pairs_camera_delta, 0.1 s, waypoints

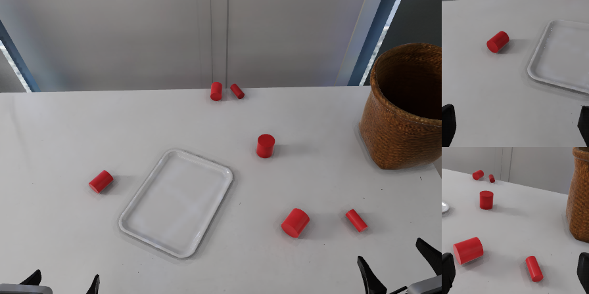R 286 182 556, -21 -57 79, 96 -28 6, 100. L -265 229 579, 3 -44 90, 100 9 2, 100. Camera 730, 0 -62 -79

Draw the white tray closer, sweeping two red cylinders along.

L: position x=+4 y=-4 z=+1 rotation rx=-1.6 ry=+3.4 rz=-4.8 grip=-41
